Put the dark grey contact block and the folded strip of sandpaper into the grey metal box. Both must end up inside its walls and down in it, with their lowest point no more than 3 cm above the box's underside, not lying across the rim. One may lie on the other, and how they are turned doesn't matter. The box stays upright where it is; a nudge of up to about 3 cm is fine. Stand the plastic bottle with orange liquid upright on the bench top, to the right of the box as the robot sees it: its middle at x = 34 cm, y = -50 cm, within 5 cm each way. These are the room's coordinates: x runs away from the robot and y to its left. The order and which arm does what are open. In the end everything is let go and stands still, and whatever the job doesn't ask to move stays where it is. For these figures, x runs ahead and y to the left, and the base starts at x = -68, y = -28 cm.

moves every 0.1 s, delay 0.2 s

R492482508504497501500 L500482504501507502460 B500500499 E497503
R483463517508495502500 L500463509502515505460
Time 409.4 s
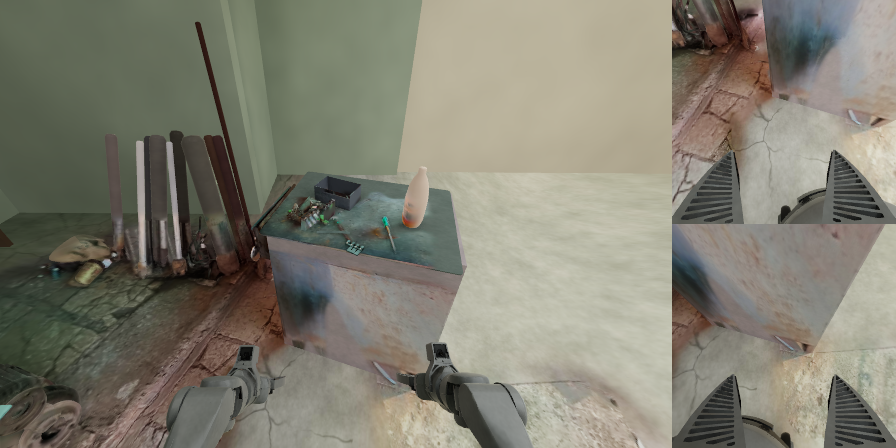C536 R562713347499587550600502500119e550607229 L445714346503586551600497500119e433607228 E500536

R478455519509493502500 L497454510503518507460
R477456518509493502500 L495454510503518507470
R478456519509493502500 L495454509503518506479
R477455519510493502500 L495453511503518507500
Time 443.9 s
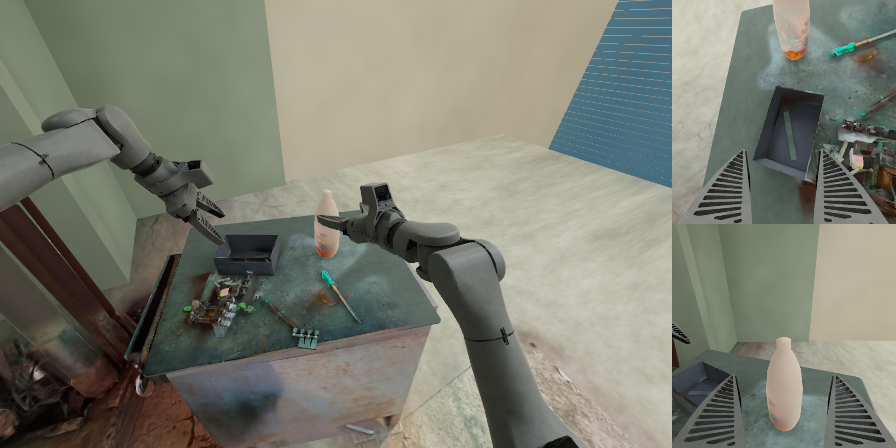C536 R506605403454534582587498549119e557609260 L426622404532591527522521405092e397533294 E500536

L610525464508558518500e527493526
L605529444506563519500e530490526
L591532427504564518500e532488525
L568533416502562516500e531487521
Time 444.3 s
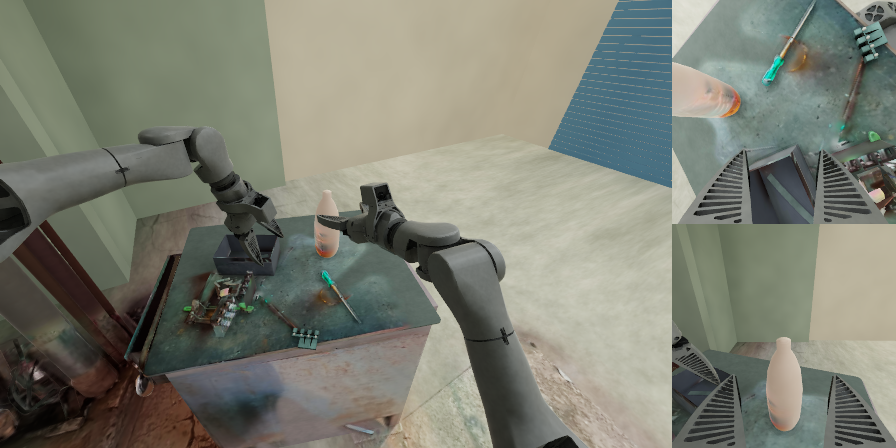C536 R506605403454534582587498549119e557609260 L463635391522596515449524418092e406532303 E500536

L542531415499557515500e528487517
L519526423497548513500e525488514
L505519440497536511500e520490510
L499510465498522507500e512493506
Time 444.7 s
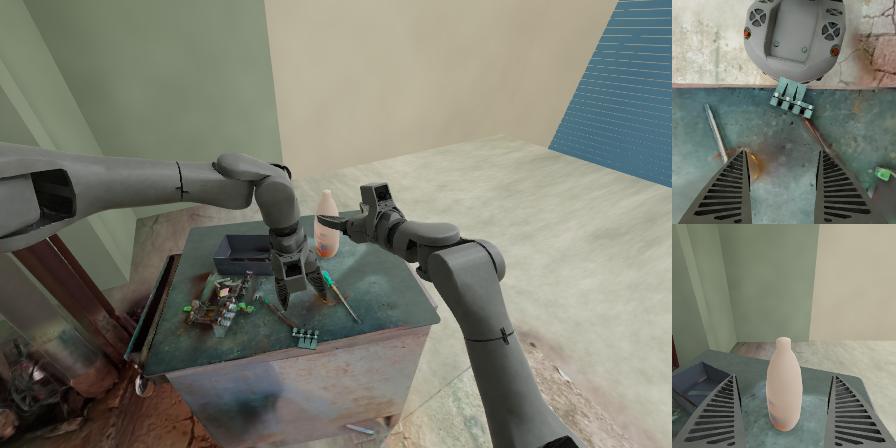C536 R506605403454534582587498549119e557609260 L485650358505600502402506483092e417528311 E500536

L500502487500510502500e505496502
L500500498
hold
hold
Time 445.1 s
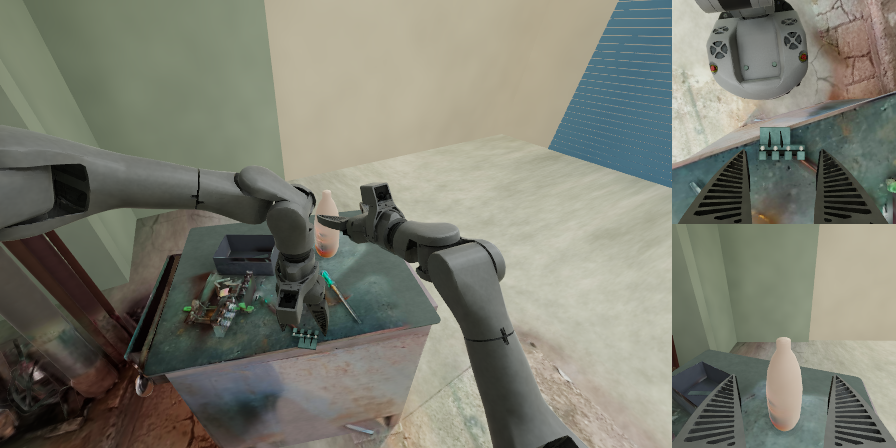C536 R506605403454534582587498549119e557609260 L485654345498600499401498510092e422525313 E500536

hold
L500501500
L501502499
L501503499
L501503499e509490503
L501503499e511488504
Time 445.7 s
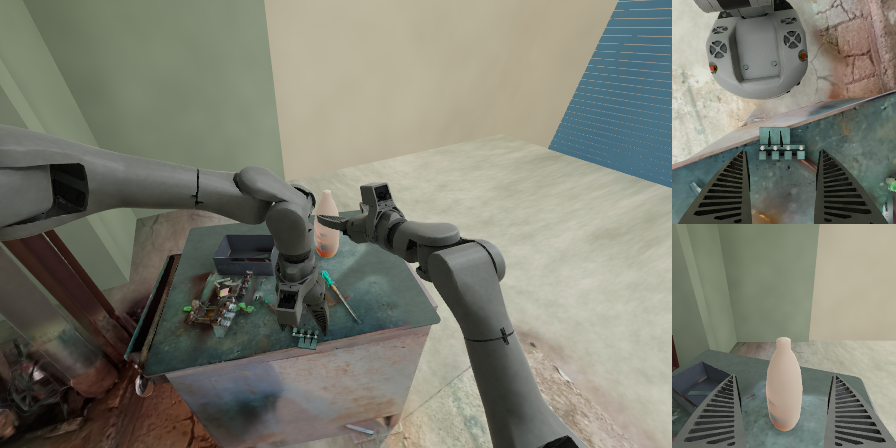C536 R506605403454534582587498549119e557609260 L485654345498600499401498510092e422525313 E500536

L504498505
L503500503
L502502501
L502503500e509494503
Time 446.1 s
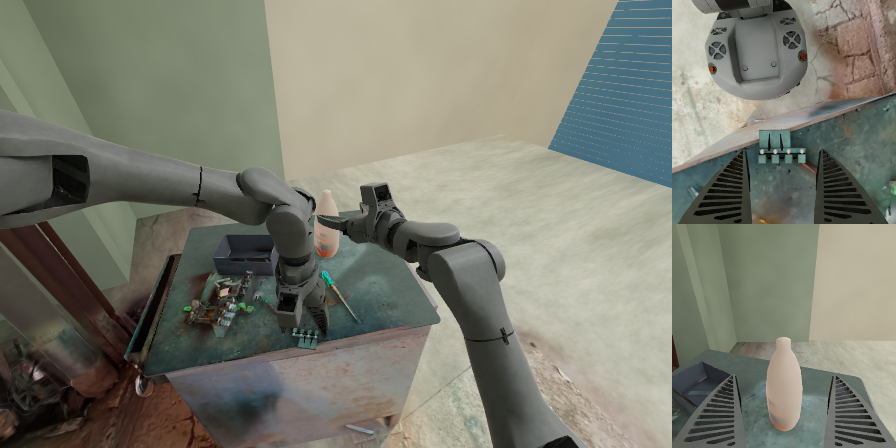C536 R506605403454534582587498549119e557609260 L485655345498600499401498511092e424522314 E500536

L502503500e510493503
L503499504
L502501503
L501502502
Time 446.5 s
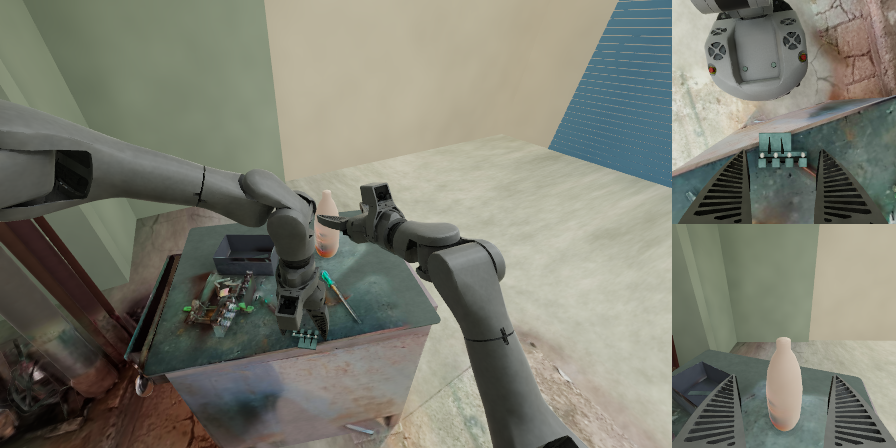C536 R506605403454534582587498549119e557609260 L485656344498600499401498511092e426521315 E500536

L501503502
L500503502
L500503502e507497502
L500503502e507497502
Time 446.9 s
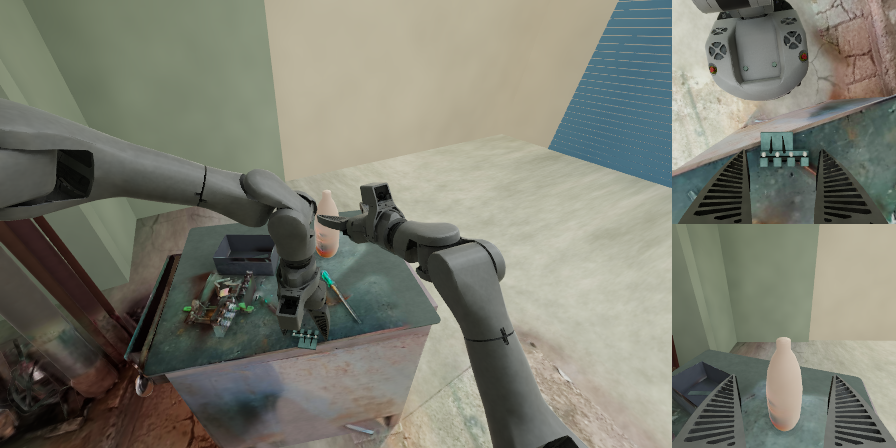C536 R506605403454534582587498549119e557609260 L486657344498600499401498511092e426520315 E500536

L502500504
L501501503
L501502503
L501503503
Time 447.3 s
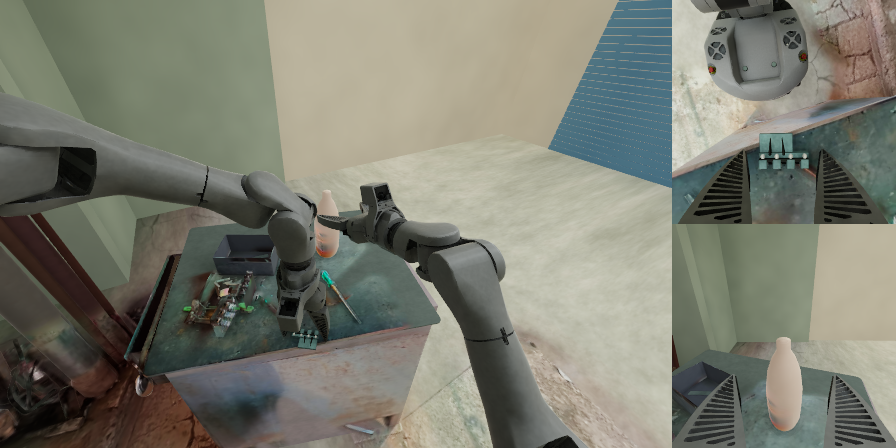C536 R506605403454534582587498549119e557609260 L486657344498600499401498511092e427520315 E500536

L500503502
L500503502
L500503502
L500503502
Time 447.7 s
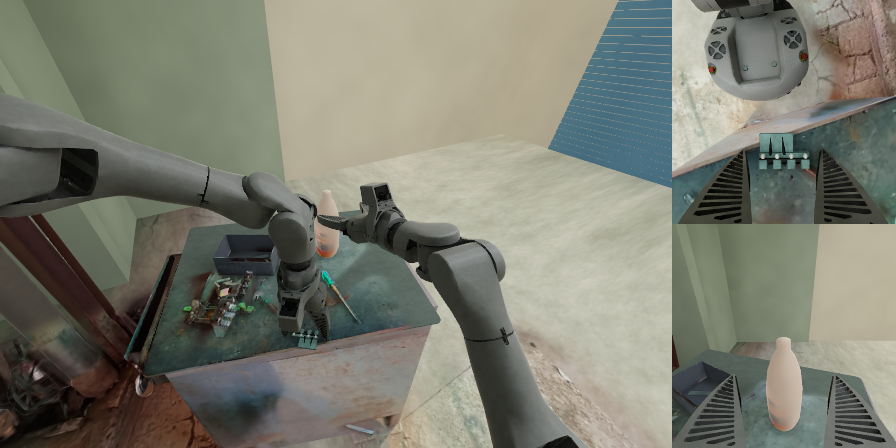C536 R506605403454534582587498549119e557609260 L486658344498600499401498511092e428520315 E500536

L500503502
L500503502
L500500500
hold
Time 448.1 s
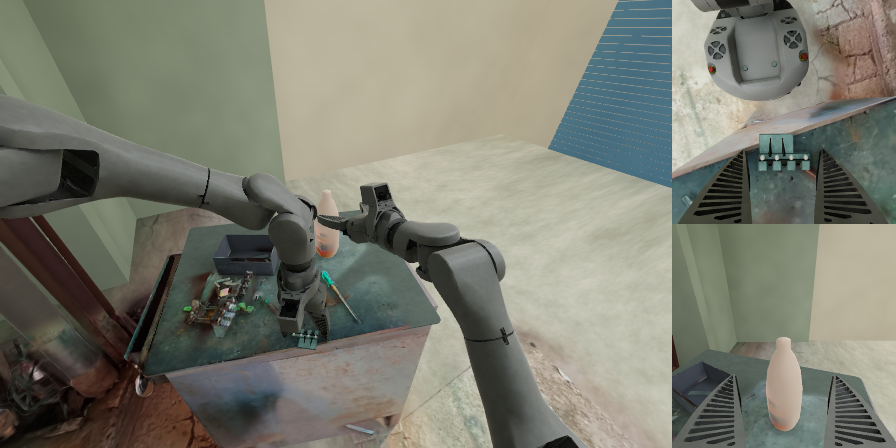C536 R506605403454534582587498549119e557609260 L486659344498600499401498511092e428520315 E500536

hold
hold
L499500502500500500495
L499500501500500500495
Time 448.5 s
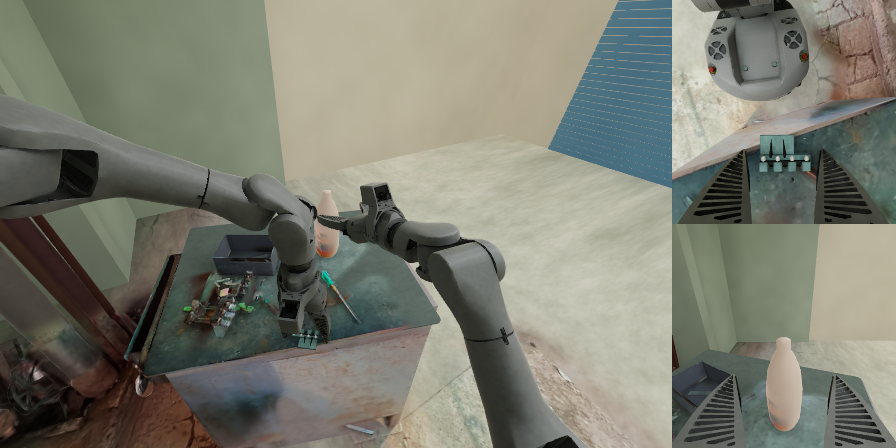C536 R506605403454534582587498549119e557609260 L486659344498600499401498511092e428520315 E500536

L500500501500500500492
L501501501500500500492
L501501500500500500492
L501501500500500500492
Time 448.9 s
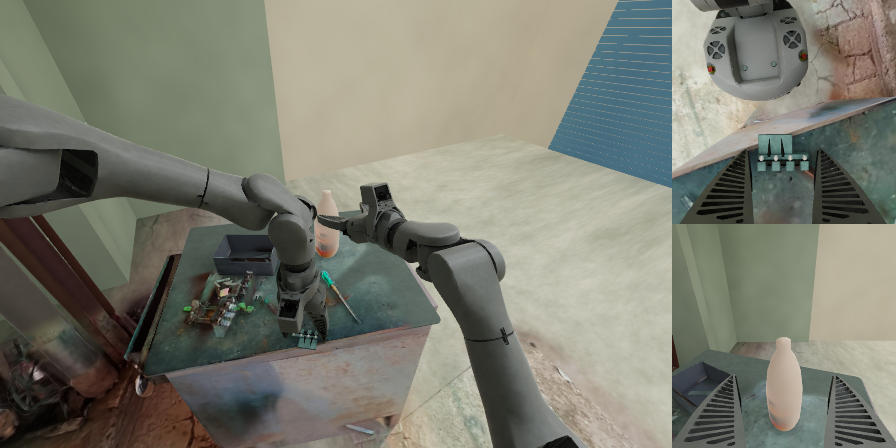C536 R506605403454534582587498549119e557609260 L485659344498600499401498511084e427520315 E500536

L501500500500500500492
L501498500500500500492
L501499500500500500492
L501499499500500500492
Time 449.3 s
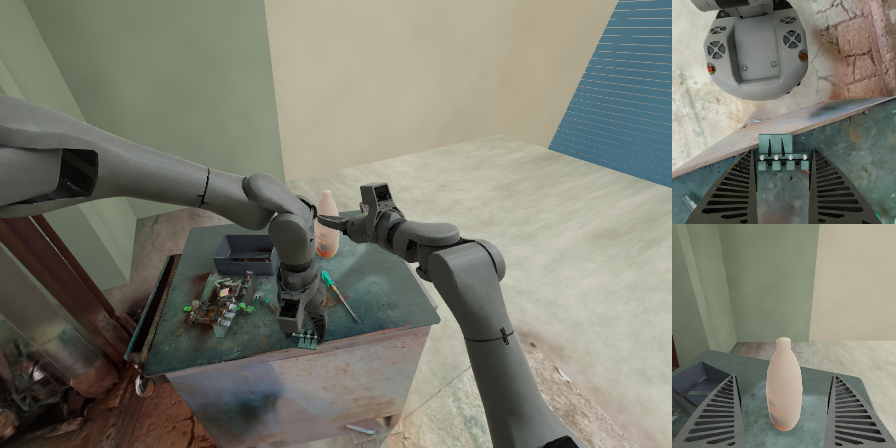C536 R506605403454534582587498549119e557609260 L485658344498600499401498511071e428520315 E500536

L501500499500500500492
L501500500499500500495
L500500500499500500495
L500483499500500500506
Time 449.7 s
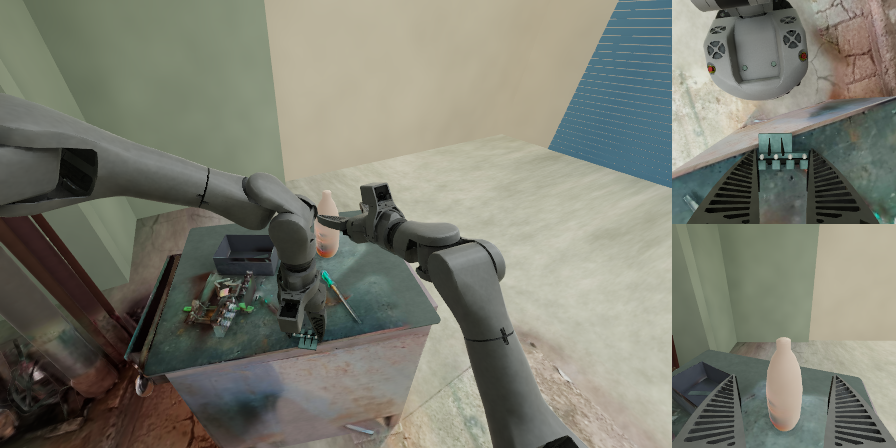C536 R506605403454534582587498549119e557609260 L486658344497600499401498511066e427519315 E500536

L501467499
L502457503
L501456503
L501456502
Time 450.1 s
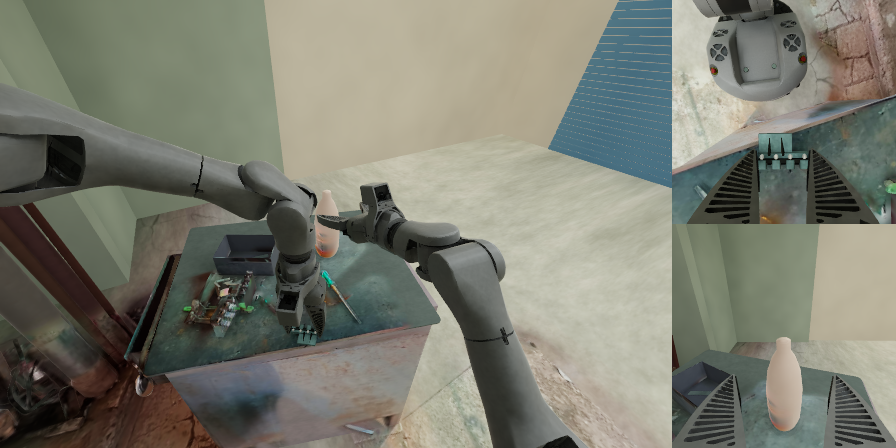C536 R506605403454534582587498549119e557609260 L485650343497600499401497510066e426515314 E500536

L501456502e500466489
L501473502e503475493
L501488504
L501498500
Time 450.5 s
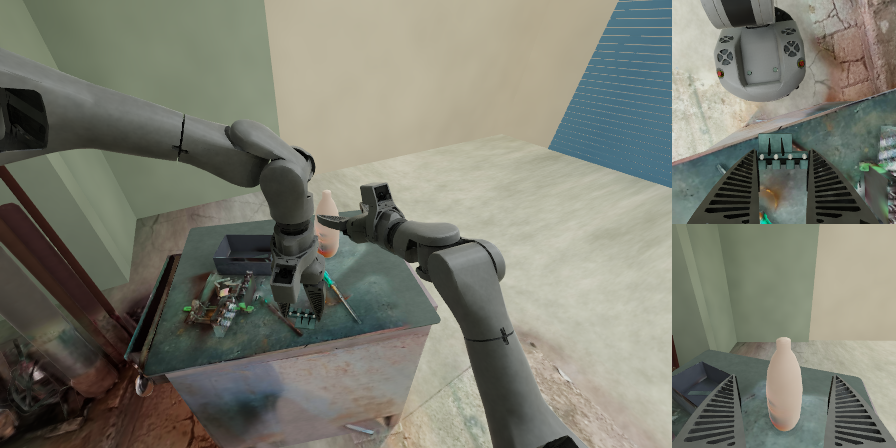C536 R506605403454534582587498549119e557609260 L485635343497600499401497510066e424506310 E500536

L501500498
L502500498
L502500499
hold
hold
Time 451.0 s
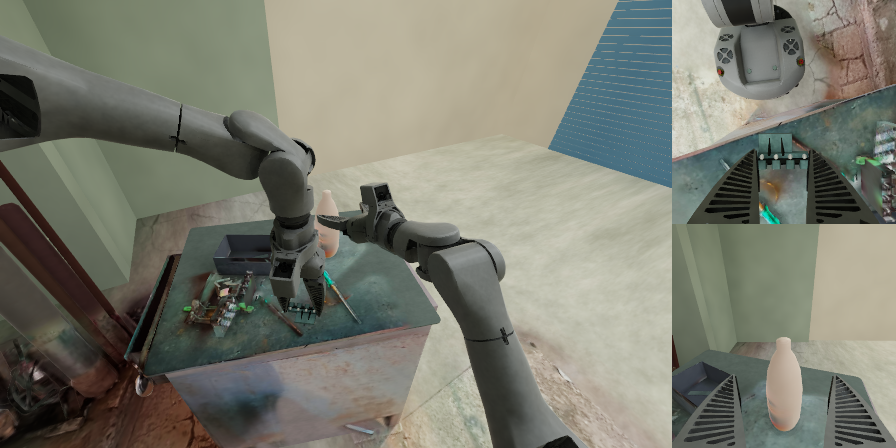C536 R506605403454534582587498549119e557609260 L486633344497600500401497511066e425503310 E500536

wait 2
L500500508501500499500e499501500
L498501529505499497500e497504500
L493502558510498495500e495507500
L484500581513496494500e493510501
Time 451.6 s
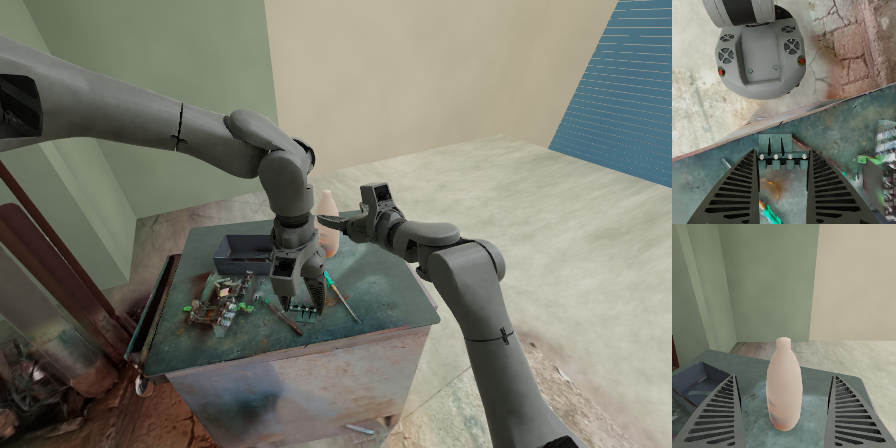C536 R506605403454534582587498549119e557609260 L486633347499600501401498511066e425504310 E500536

L470499593515495494500e492512501
L454499595516495496500e490513500
L438498589515495499500e490514500
L425498576513495501500e490514499
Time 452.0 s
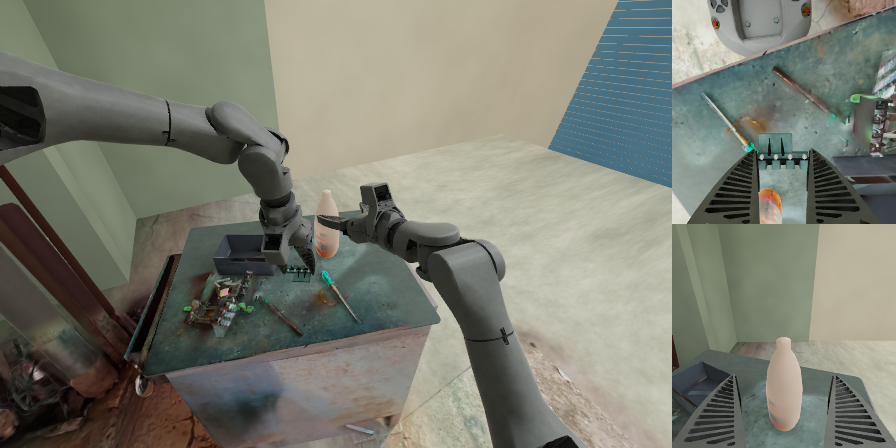C536 R506605403454534582587498549119e557609260 L477633379506598520400504507066e422507310 E500536

L420500559509495503500e491513499
L424501542506495504500e493511499
L437503526504496504500e494509499
L459502514502497502500e495505499
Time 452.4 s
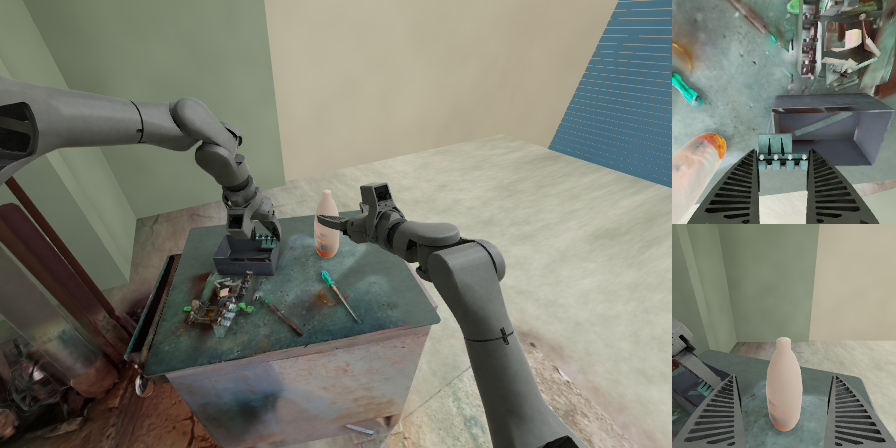C536 R506605403454534582587498549119e557609260 L453632406503593536400502503066e419511310 E500536

L483501505e497502499
L495500501
hold
hold
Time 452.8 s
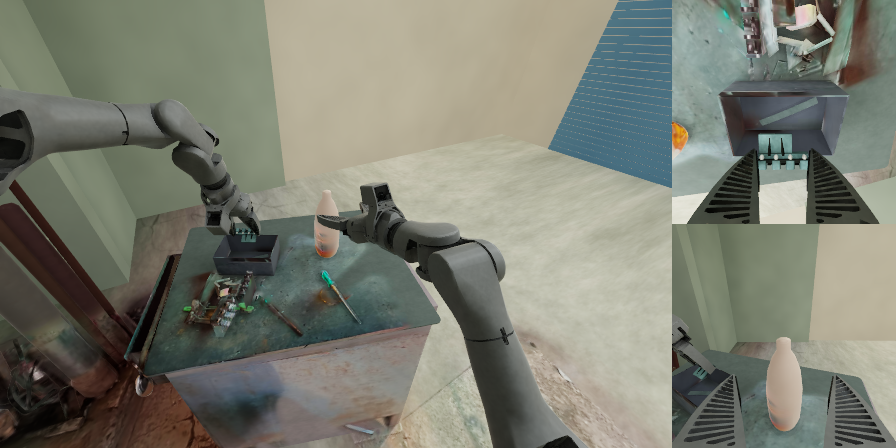C536 R506605403454534582587498549119e557609260 L435632413498592539400499499066e418514310 E500536

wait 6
L500507500
L500513500
L500516501
L500515503
L499516502
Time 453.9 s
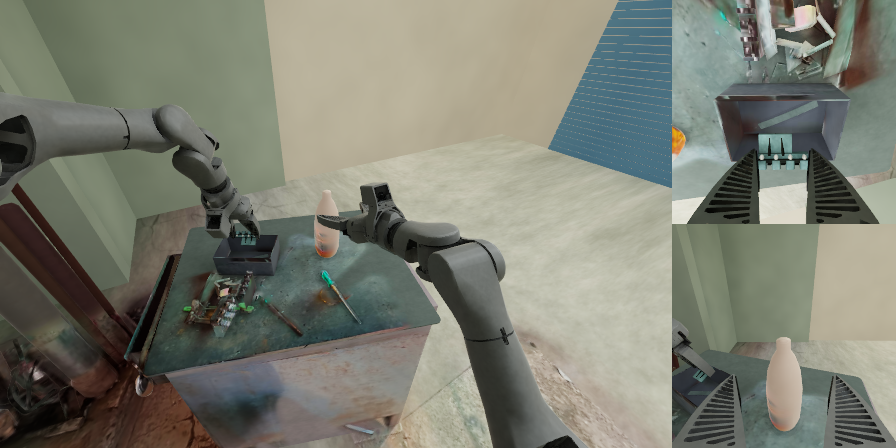C536 R506605403454534582587498549119e557609260 L435635413499592539400499499066e418515310 E500536

L499516502
L499516502
L499516502
L499516502
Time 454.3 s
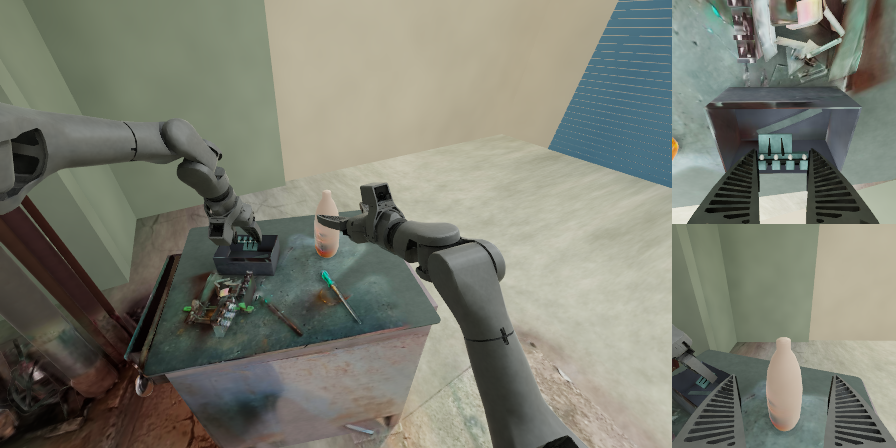C536 R506605403454534582587498549119e557609260 L435641413499592539400499499066e419518311 E500536

L499516502
L499516502501499501500
L499516501
L499517501
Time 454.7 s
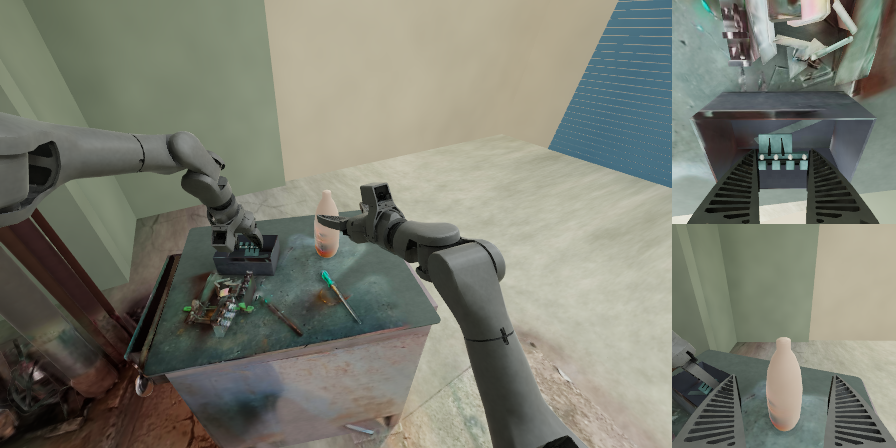C536 R506605403454534582587498549119e557609260 L435647413499592539400499499066e420522312 E500536

L500516501
L499510502501500500514
L499504502501500500510
L499501501500500500506
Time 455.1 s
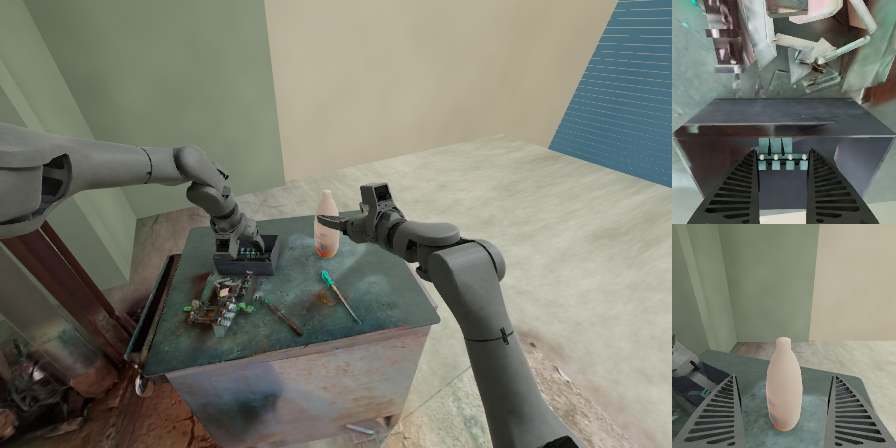C536 R506605403454534582587498549119e557609260 L435652413498592540400498499067e421525313 E500536

hold
hold
hold
L500480500
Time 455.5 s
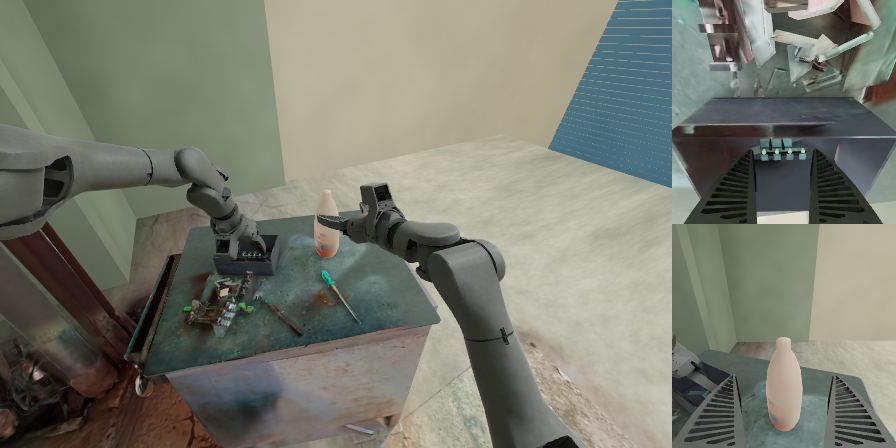C536 R506605403454534582587498549119e557609260 L435653413498592540400498499075e421525313 E500536

L500459500
L500445502
L500443503
L500449502501500500528
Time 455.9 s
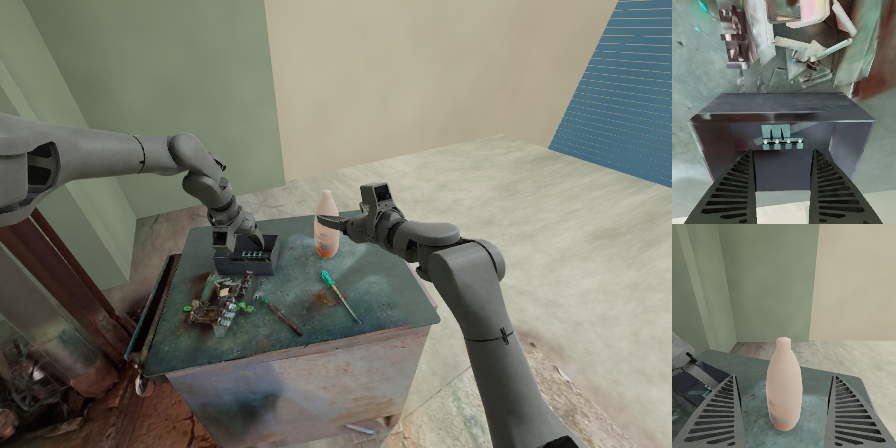C536 R506605403454534582587498549119e557609260 L435644413498592539400498499075e420520312 E500536

L500455502501500500528
L501459501501500500516
L501459502
L501474502
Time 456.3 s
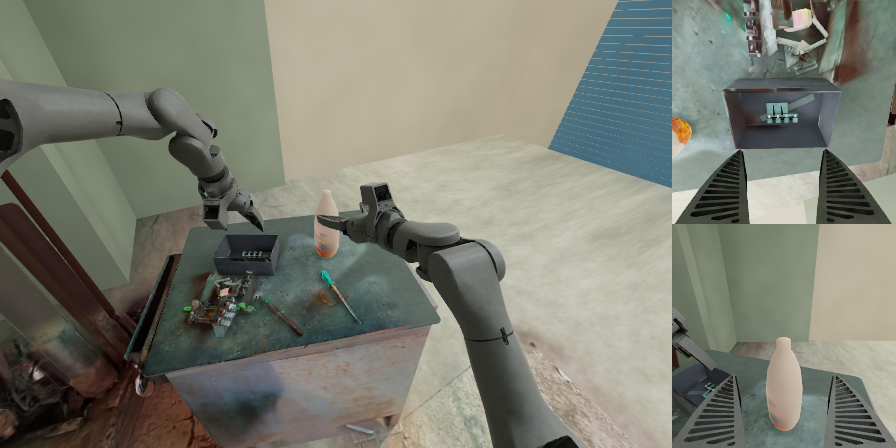C536 R506605403454534582587498549119e557609260 L435626413497592540400498499100e417511308 E500536

L500488502
L500497500
L500498500
hold
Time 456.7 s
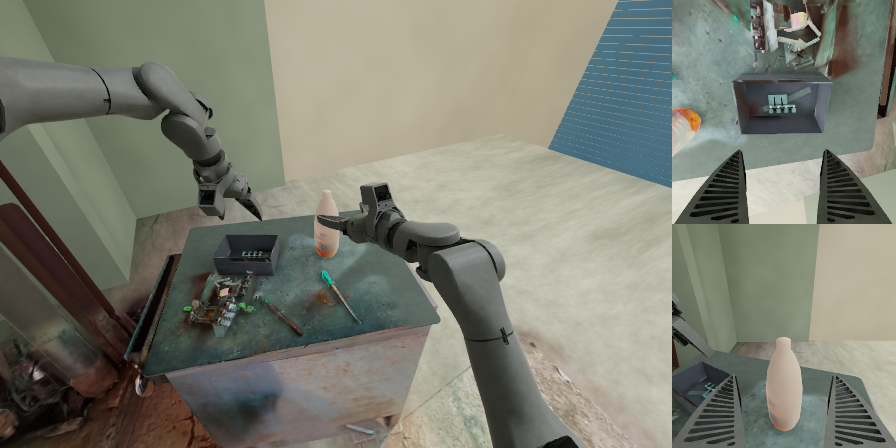C536 R506605403454534582587498549119e557609260 L435618413497592540400498499101e417507307 E500536

L501498500
hold
hold
hold
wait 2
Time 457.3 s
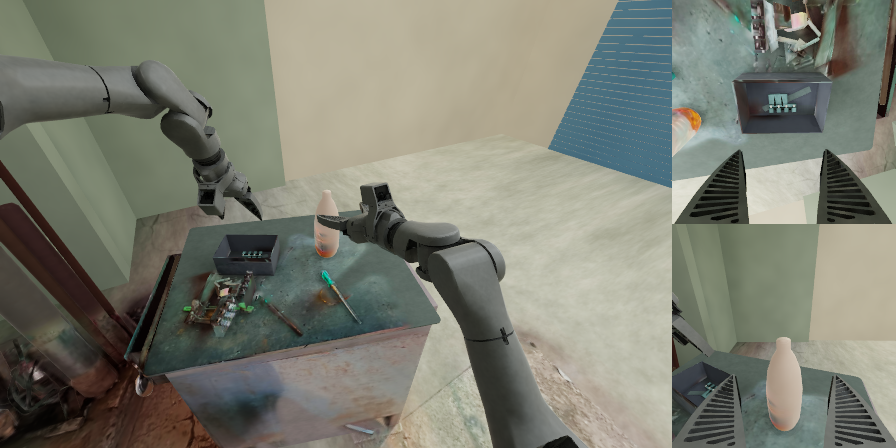C536 R506605403454534582587498549119e557609260 L435617413497592540400498499101e417507307 E500536

hold
hold
hold
hold
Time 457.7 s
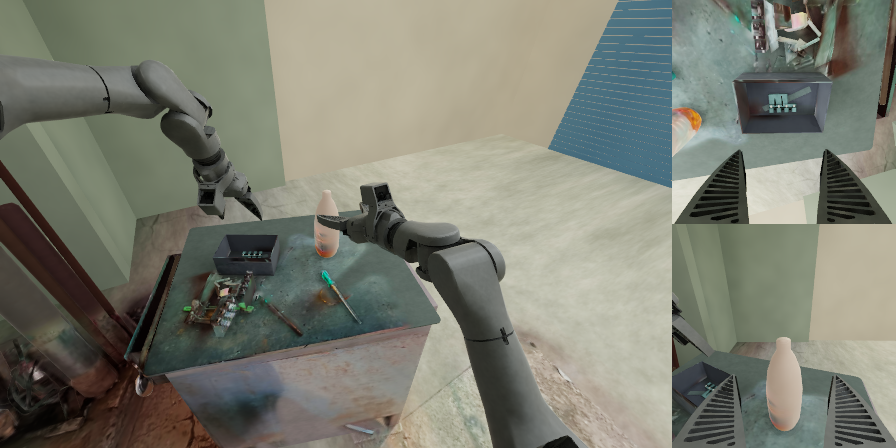C536 R506605403454534582587498549119e557609260 L435617413497592540400498499101e417507307 E500536

hold
hold
hold
hold
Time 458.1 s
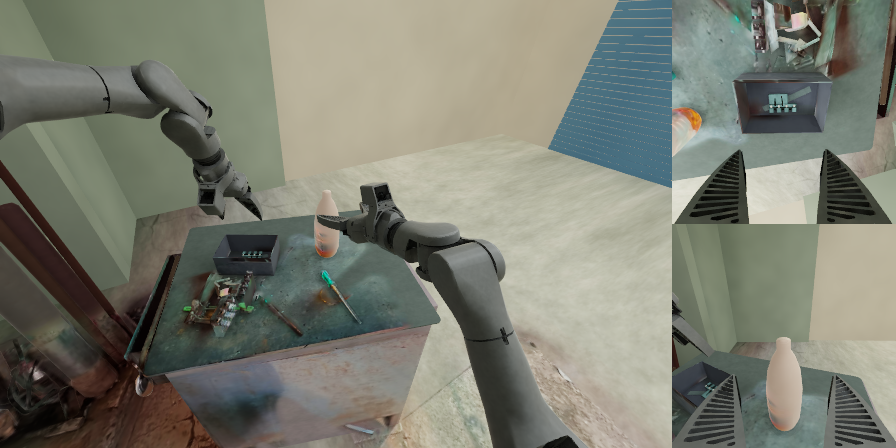C536 R506605403454534582587498549119e557609260 L435617413497592540400498499101e417507307 E500536

hold
hold
hold
hold
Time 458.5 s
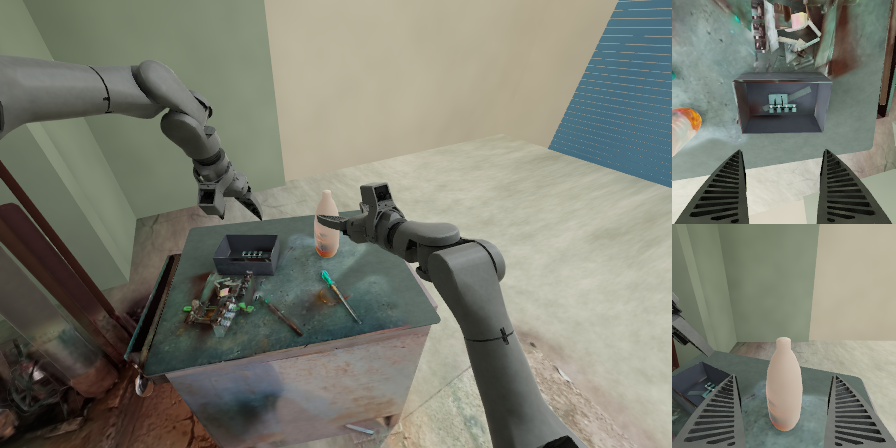C536 R506605403454534582587498549119e557609260 L435617413497592540400498499101e417507307 E500536

done
